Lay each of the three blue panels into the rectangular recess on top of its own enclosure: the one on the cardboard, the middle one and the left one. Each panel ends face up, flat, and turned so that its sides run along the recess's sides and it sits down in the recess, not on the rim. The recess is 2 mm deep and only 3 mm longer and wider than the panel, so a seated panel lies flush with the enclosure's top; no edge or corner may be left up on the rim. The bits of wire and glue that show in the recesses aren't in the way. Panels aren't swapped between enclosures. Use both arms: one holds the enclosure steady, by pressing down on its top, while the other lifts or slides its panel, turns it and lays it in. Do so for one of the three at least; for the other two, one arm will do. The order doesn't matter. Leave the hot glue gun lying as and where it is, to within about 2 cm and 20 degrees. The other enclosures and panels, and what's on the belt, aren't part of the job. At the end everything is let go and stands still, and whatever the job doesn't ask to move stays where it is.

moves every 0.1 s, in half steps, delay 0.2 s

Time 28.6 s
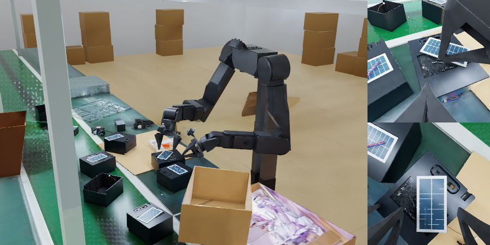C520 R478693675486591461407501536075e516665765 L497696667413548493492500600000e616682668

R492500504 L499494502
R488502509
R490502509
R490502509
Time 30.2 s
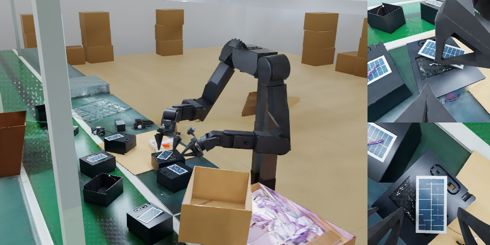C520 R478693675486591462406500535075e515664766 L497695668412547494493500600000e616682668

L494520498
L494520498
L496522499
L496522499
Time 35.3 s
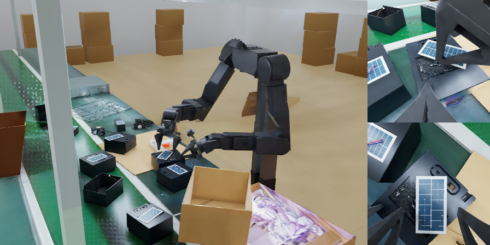C520 R478693675485591462407499535075e514664766 L496697668410544493493501600000e616682668

R504514499e487490506 L502510501
R501512503 L502512501
R497508501 L502512501
R503508499 L500510500
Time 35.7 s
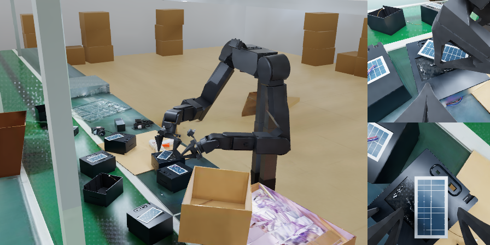C520 R478695675482591463407497536075e513663767 L496697668410544493493501600000e616682668

R503508499 L502510501
R503510499e490492505 L502512501
R504512499e488490504 L502512501
R499512504 L500510500
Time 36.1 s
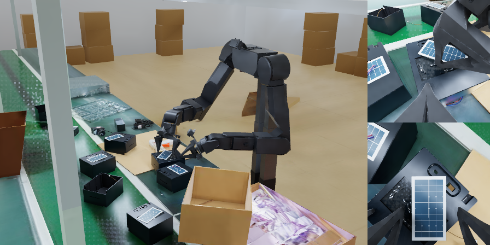C520 R477696675482591463407497536075e513662767 L496697668410544493493501600000e616682668

R499512502 L502510501
R501510503 L502512501
R500500500500500500500 L502512501
L500510500
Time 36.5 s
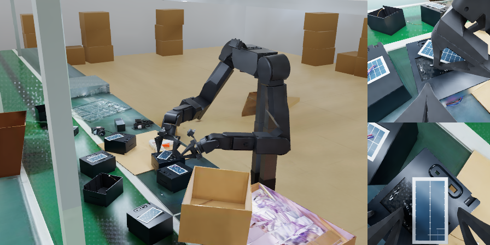C520 R477697675482591462407496536075e511661767 L496697668410544493493501600000e616682668

L502510501
L502510501
L502510501
R500502500 L502510501
R500502500500500500470 L502510501
R500502500500500500470 L502510501
R500502500500500500482 L500510500
L500510500
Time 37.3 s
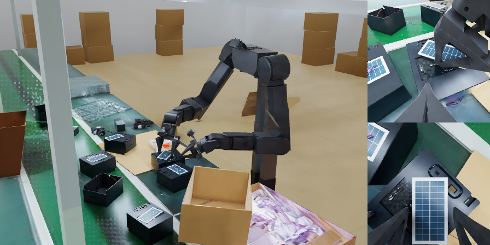C520 R477697675482591462407496536055e511661767 L496697668410544493493501600000e616682668

L502510501
L502512501
R502490501501500498506 L502512501
R502478501 L502510501
R505478498498484499500 L502510501
R507484494496470501500 L500510500
R498486499499468502500e460464515 L500510500
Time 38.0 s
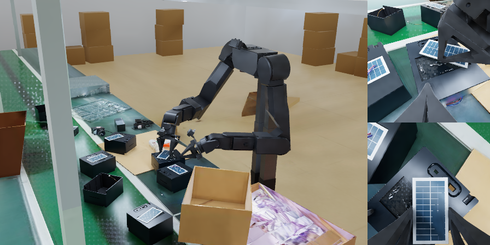C520 R478697675484592463406497534048e510660768 L496697668410544493493501600000e616682668

R500490500499466502500e460460511 L502512501
R499496502503466503500 L502512501
R503502503503468499500 L502512501
R504502499501466498500 L502510501
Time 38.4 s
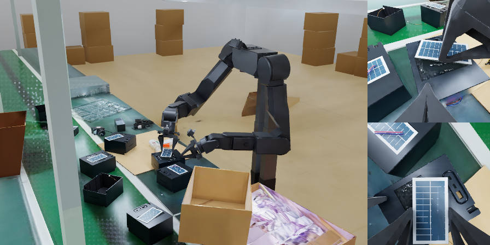C520 R480694674493591458400497509048e504655770 L496697668410544493493501600000e616682668

R500502500500466500500 L502510501
R497502501502468501500 L502510501
R501504503503468499500 L502510501
R502504501503468499500 L502510501
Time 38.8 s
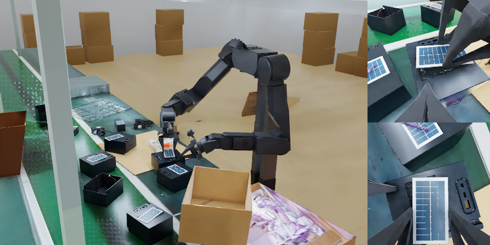C520 R482694674505591458402498483049e499649769 L496697668410544493493501600000e616682668

R503504497503468499500 L502510501
R503500492502480501500 L500510500
R503498486 L500510500
R514494480 L502510501
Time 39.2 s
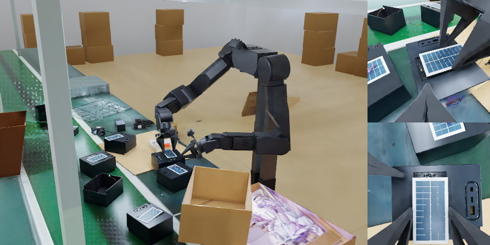C520 R482696676515591462408499462049e495643767 L496697668410544493493501600000e616682668

R516494480 L502510501
R516494480 L502512501
R516494480 L502510501
R516494480 L502510501
R516494480 L502510501
R516494480 L502510501
R513494483 L500510500
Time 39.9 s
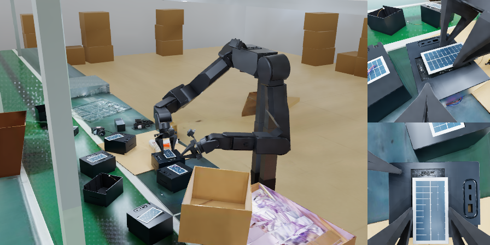C520 R481696676515591462408499461049e494642766 L496697668410544493493501600000e616682668

R505498493 L500510500
L502510501
L502512501
L502512501
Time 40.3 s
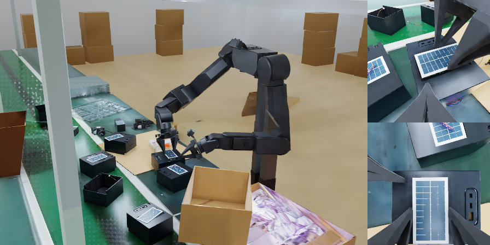C520 R483695674515591462408499460049e495642764 L496697668410544493493501600000e616682668

R501504498500502500500 L502510501
R501510496 L502510501
R503510497 L502510501
R505508498 L502510501
R507504498 L502510501
R505504498 L500510500
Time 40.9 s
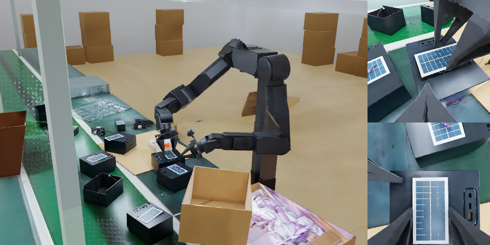C520 R482696673515591462408498460049e495642764 L496697668410544493493501600000e616682668

R505504498 L500510500
R506504500 L502510501
R506504500 L502512501
R504504499 L502512501
R504504499 L502510501
R504504499 L502510501
R504504499 L502510501
R504504499 L502510501
R504504499 L502510501
R504504499 L502510501
R504504499 L502510501
R504504501 L500510500
R504504501 L500510500
L502510501
L502512501
L502512501
R500500500500502500514 L502510501
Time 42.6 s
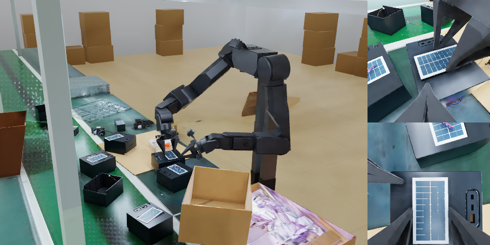C520 R483696673515591462408498460049e495642764 L496697668410544493493501600000e616682668

R500500500500502500512 L502510501
R502498501498500499508 L502510501
L502510501
L502510501
